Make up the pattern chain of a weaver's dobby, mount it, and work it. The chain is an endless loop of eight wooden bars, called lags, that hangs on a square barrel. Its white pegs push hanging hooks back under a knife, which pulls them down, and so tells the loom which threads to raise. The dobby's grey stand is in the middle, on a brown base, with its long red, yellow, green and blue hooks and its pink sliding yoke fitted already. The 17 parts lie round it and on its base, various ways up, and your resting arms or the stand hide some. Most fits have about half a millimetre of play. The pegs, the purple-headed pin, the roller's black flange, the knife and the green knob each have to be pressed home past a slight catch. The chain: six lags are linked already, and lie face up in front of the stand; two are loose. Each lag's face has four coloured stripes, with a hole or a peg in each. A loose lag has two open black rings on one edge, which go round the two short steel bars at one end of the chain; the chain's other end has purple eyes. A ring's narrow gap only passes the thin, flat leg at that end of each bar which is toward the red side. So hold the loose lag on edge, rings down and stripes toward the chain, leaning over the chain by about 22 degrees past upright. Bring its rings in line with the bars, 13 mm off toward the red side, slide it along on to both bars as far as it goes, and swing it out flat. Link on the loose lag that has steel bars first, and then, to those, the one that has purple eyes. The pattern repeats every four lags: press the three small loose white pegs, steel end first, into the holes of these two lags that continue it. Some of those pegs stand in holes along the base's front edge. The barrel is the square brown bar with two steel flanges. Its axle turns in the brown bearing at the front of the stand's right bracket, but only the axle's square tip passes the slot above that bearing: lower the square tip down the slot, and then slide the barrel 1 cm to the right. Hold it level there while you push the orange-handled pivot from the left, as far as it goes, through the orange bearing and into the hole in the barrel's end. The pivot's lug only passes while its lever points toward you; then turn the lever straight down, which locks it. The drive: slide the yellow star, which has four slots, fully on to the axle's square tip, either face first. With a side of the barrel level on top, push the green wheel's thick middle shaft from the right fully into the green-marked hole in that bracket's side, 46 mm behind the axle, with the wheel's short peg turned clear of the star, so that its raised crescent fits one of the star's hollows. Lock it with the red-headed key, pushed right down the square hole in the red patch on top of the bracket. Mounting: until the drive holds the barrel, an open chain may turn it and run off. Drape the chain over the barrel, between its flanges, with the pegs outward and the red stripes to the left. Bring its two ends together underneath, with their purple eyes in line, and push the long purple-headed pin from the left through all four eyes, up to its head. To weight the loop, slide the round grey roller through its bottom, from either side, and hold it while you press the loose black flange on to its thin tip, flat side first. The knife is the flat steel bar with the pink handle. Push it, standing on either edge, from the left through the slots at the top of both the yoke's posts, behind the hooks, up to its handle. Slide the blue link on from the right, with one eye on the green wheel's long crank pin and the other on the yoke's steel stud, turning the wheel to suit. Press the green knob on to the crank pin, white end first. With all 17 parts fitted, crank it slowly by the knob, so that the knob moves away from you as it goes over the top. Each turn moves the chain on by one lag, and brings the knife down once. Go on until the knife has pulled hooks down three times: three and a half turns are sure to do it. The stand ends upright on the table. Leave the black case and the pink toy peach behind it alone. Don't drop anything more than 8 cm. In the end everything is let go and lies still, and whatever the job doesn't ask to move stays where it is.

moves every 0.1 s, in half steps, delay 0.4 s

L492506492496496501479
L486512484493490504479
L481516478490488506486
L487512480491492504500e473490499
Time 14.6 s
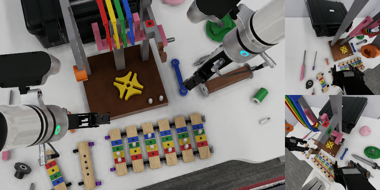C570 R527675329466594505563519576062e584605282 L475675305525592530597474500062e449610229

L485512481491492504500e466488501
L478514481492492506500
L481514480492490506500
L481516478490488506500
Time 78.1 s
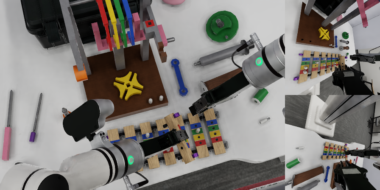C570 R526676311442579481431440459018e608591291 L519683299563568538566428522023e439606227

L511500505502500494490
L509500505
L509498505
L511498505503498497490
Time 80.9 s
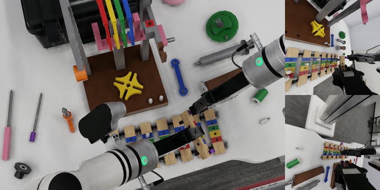C570 R526677311442579481431440459018e608591291 L527684301568561541559422520023e444608228

R490508497
R492506498499500502500
R492506498
R492504500
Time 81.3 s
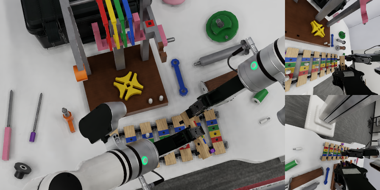C570 R525679310442579481431440459018e606592291 L527684301568561541559422520023e444608228

R492504500
R492502500
R492502498
R494502498
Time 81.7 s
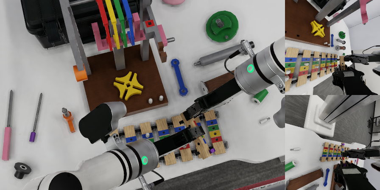C570 R524680310442579481431440459018e605593290 L527684301568561541559422520023e444608228

R496504499
R496504501
R494504500
R494504500
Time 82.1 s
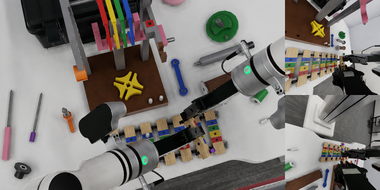C570 R522681310442579481432439459018e604594290 L527684301568561541559422520023e444608228

R494504498
R494504498
R494502498
R496502501
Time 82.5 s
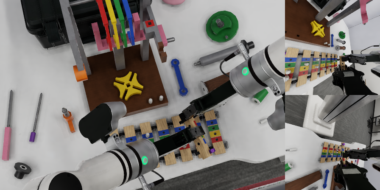C570 R522682310442579481431439460018e603594290 L527684301568561541559422520023e444608228

hold
hold
hold
hold
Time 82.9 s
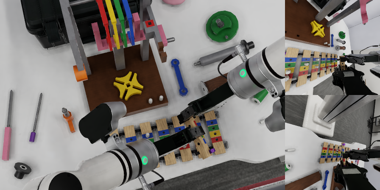C570 R521683309442579481431440460018e602595290 L527684301568561541559422520023e444608228

R498498499500500500482
R498500499500500500482
R498498499499500502490
R498498499499500502490
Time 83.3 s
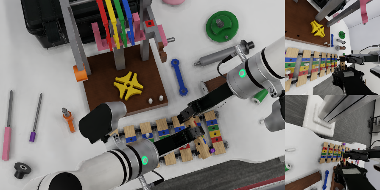C570 R521683309442579481431440459018e602595290 L527684301568561541559422520023e444608228

R498498499500500500490
hold
hold
hold
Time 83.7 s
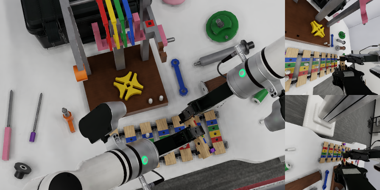C570 R521683309442579481432440459010e602595290 L527683302568561541559421520023e444608228

hold
L500500500501500498514
L500500500501500498510
L500502500498498499507
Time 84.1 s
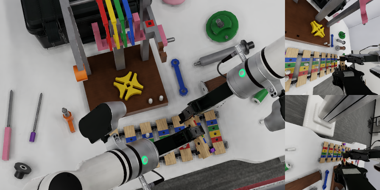C570 R521683309442579481432440459010e602595290 L527683302568561541559421520023e444608228

hold
hold
hold
hold
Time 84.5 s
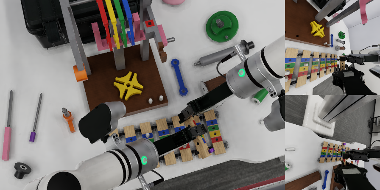C570 R520683309442579481432440459010e602595290 L527683302568560541558421520032e445608228

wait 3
L486486490
L470474481
L459470476
L460470474
L476482483
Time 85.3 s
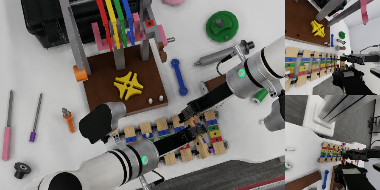C570 R521683309442579481432440459010e602595290 L527683301568561541558421521032e443608228

L490496493
hold
hold
hold
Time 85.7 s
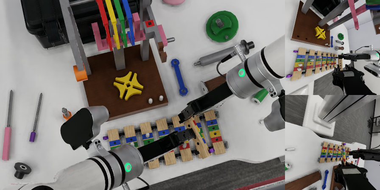C570 R521683309442579481432440459010e602595290 L521677298568560542558421520032e436605224

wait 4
L489500495507510506526
L477500492513518514526
L482500497508512508518
L485500496510514509500
L477502492511518513500
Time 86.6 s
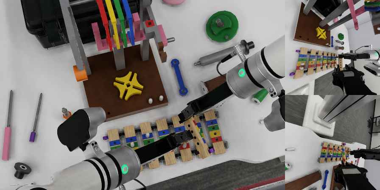C570 R521683309442579481432440459010e602595290 L520677297568561541559422519036e435604223

L477502493511518513500
R506502493504492499491 L477500492513518514500
R514502487511482497491 L476500491512520516500
R514500487511482497491 L477500492511518513500
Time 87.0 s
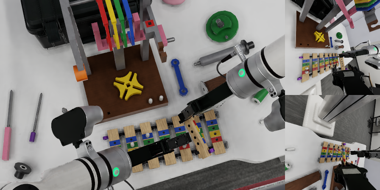C570 R521683309442579481432440459010e602595290 L516677295567563538566426506058e432602224

R518500488514482496491 L477500493513520514500
R520502487518478497491 L474502490513522514500
R518502488516480496491 L479500492511518513500
R520502487516480496491 L479500492509516513500
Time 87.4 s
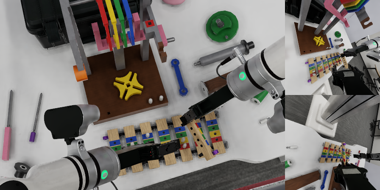C570 R522683308444580480434442451010e603594290 L510677294565567535574433490058e428599225

R519500485518476497491 L476500491513522514500
R520502487516480496491 L475502493511520511500e490492497
R518502488516480496491 L477500492511520511500
R521502485516476496491 L475500493511520513500
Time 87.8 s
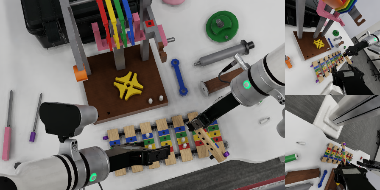C570 R525683305449584481441450437010e606593290 L506677292564570532577442475058e425596226

R518500486514478496491 L477500493509518511500
R520500487514478496491 L482504497511522511500
R521500483516472494491 L484508498513526514500
R516500488514478496491 L487506501509518511500
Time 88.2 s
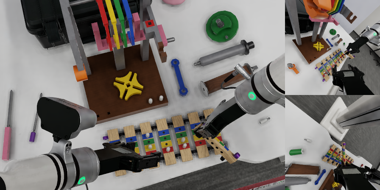C570 R529684302454587483451460423010e609591290 L501677290562573529577452458058e423594227

R516500488512478495491 L499514504509518511500
R519500485514472494491 L507522510513526514500
R516500488512478495491e505500495 L512516510509520511500
R515498490511480497491e505502495 L512514510508520508500
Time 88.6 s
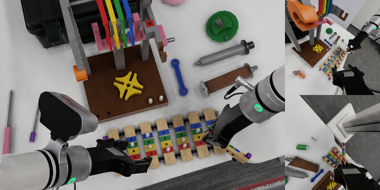C570 R533684299460591485464469412010e611589291 L497678290560576526573462443058e422591229

R517500484512476495491 L513520512510524509500
R518502482510476494491 L515518513508520508500
R516502488512476495491 L516518511508522508500
R518502486512472495491 L515520513509526511500
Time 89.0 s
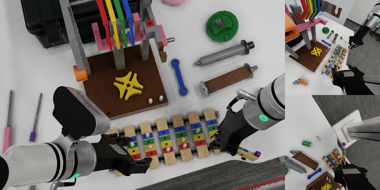C570 R536684296466593487478479405010e611588291 L498681291557579523566473430058e423592234

R516500488510476494491 L515518513506522508500
R517502490510476494491 L516518511508522508500
R520504489510472494491 L515520513510524509500
R520504489508476494491 L516516511508522508500
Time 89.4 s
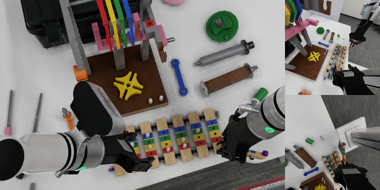C570 R539685293472595489494487401010e612588292 L500685294555581519555482418058e427592240

R517504490506476493491 L513518512506522508500
R518504488507470491491 L515520513510526509500
R515504490506476493491e494506498 L516518511508520508500
R513504489505476495491e497508495 L512520508505514505500
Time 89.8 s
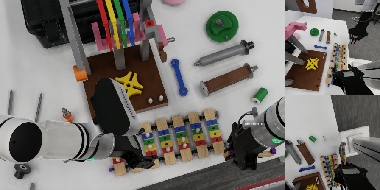C570 R543685290478597491511493401010e611587293 L503688296553584516542491409058e432593246

R519506485506472493491 L507526506505512505500
R517504484506476493491 L507524504503508503500
R514504487506474493491 L507520504
R519506485506468493491 L503518503
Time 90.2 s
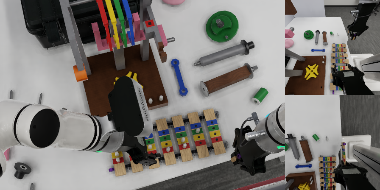C570 R547686289484598492528497404010e610586294 L505692298550586513527498404058e437594251

R513504489505474495491 L503512503
R513504489505476495491 L504510501
R518504486507470491491 L504510501
R516504488504476493491e494516490 L502508501
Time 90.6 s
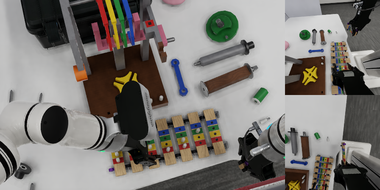C570 R551688286491599494546498411010e608587295 L506697299549587511522500402058e441596252

R511504489504474495491e498518485 L502504501
R519506483502470492491
R516504482500478494491
R508504494502474492491
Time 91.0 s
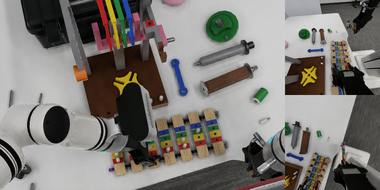C570 R555689284497600497561499421010e606587296 L506699299549586512522500403058e443597252

R507504496503466488491e477520493
R497504503501462488491e466524495
R488504507499464489491
R479502515499464489491
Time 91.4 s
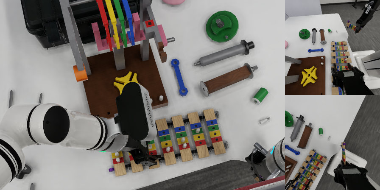C570 R559690281503600498574497433010e605589295 L506699299549586512523500403058e443597252

R476500518499464487491
R480498513498476491491e463512498
R480498513498476493491e467514493
R484502512497474489491
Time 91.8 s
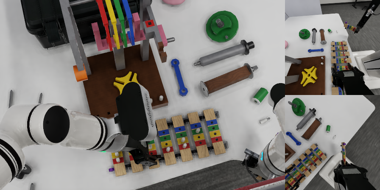C570 R559691283512599501589490455010e598592295 L506699299549586512523500403058e443597252

R483500510496478491491
R478500512496476493491
R481500517494472490491
R482500514498478493491
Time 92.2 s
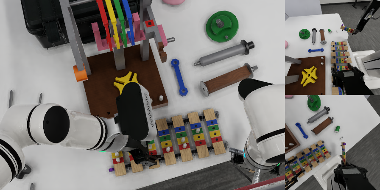C570 R556691286519598503595483474010e589593296 L506699299549586512523500403058e443597252

R482500512498480493491e462504494
R484500512495474488491e458504492
R480500511496478491491
R481500509496480493491
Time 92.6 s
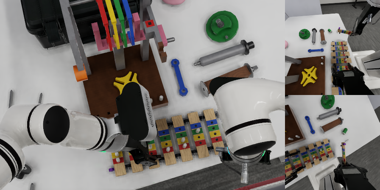C570 R552691289524597504597476491010e579592298 L506699299549586512523500403058e443597252

R485500510496480493491
R485500510498480493491
R488502505499488496491
R494506500499494498491
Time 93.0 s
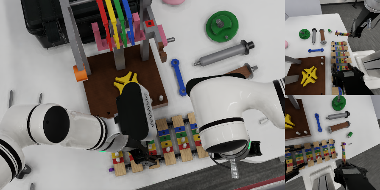C570 R549691292530595506595469508010e572592297 L506699299549586512523500403058e443597252

R496510499
R496512499
R496512499500496500491
R498510499
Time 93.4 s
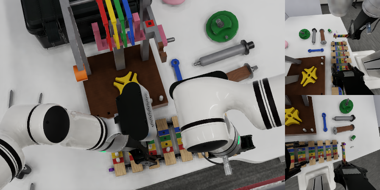C570 R547691294534594508592465518010e566591296 L506699299549586512523500403058e443597252

R498510499
R498508499
R499508498 Le502494509
R499508498 Le502494509
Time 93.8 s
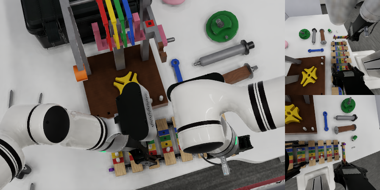C570 R547693294534594508592465519010e565592295 L506699299549586512523500403058e443597252

R501508498 L498504499
R501508498
R501508498 L498504499
R499508498 L498504499
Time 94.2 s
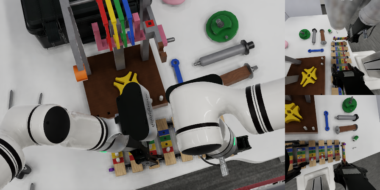C570 R547694295534594509592465520010e565592294 L506699299549586512523500403058e443597252

R499508496 L498504499
R499508496 L498504499
R501508498 L498504499
R501506498 L498504499
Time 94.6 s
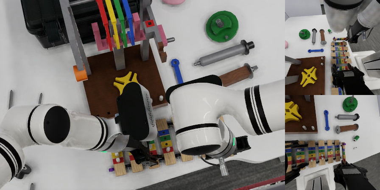C570 R547696295534594509592465520010e564593294 L507699299549586512523500403058e443596253

R501506498 L498504499
R501506498 L498504499
R501504498 L498504499
L498504499
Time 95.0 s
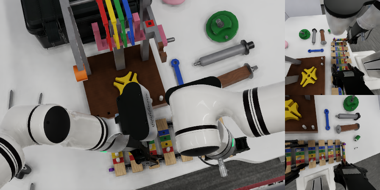C570 R547697295534594509592465520010e564593293 L507699299549586512523500403058e443596253

L498504499
L498504499
L498504499
L498504499
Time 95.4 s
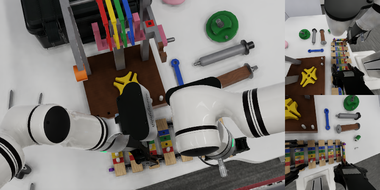C570 R547698295534594509592465520010e563593292 L507699299549586512523500403058e443596253

L498504499
L498504499
R498502499499498496491 L498504499
R498502501498498491491 L498504499
R493500502 L498504499
R493500502 L498504499
R496500501 L498504499
R496500501 L498504499
R495500503 L498504499
R495500503 L498504499
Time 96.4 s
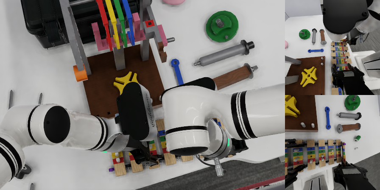C570 R547698295538592508590461521010e560594291 L507699299549586512523500403058e443596253

R496500501 L498504499
L498504499
R496500501 L498504499
L498504499
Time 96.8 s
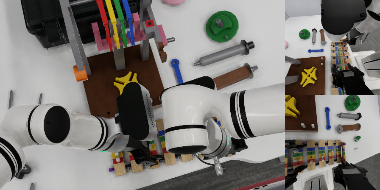C570 R547698295538592508590461521010e560594291 L507699299549586512523500403058e443596253

R499500502 L498504499
L498504499
L498504499
L498504499
L498504499
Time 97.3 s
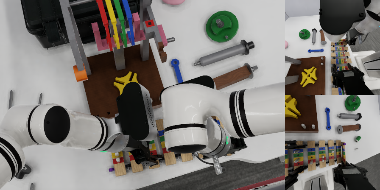C570 R547698296537592508590462521010e560594291 L507699299549586512523500403058e443596253

R499500502 L498504499
L498504499
R499500504 L498504499
R499500504 L498504499
R498500506 L498504499
R499500504 L498504499
L496504499
L498504499
L498502499
L498504499
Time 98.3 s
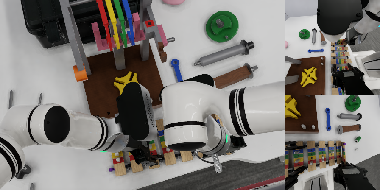C570 R546698296537592508590462521010e560593291 L507699299549586512523500403058e443596253

L498504499
L496504499
L496504499
L498504499
R499500504 L498504499
R499500504 L496504499
R499500504 L496504499
L498504499
R499500502 L498502499
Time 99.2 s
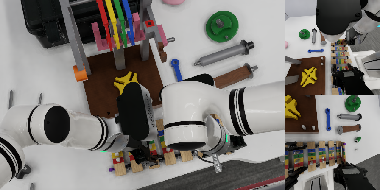C570 R546698297537592508590462521010e560593291 L507699299549586512523500403058e443596253

R499500504 L496502499
L498504499
R499500502 L498504499
R499500502 L498504499
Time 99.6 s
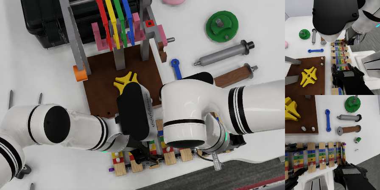C570 R546698297537592508590462521010e559593291 L507699299549586512523500403058e443596253

R499500504 L496504499
L496504499
L498502499
L498502499
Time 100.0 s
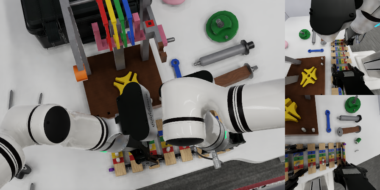C570 R546698298537592508590462521010e559593291 L507699299549586512523500403058e443596253

L498504499
L496504499
L496504499
L498504499
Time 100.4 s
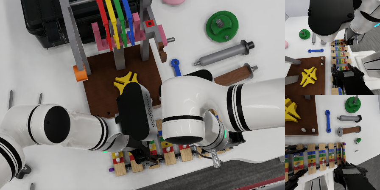C570 R546698298537592508590462521010e559593291 L507699299549586512523500403058e443596253

L498504499
L496502499
R499500502499500512491 L496502499
R502500501495500524491 L498504499
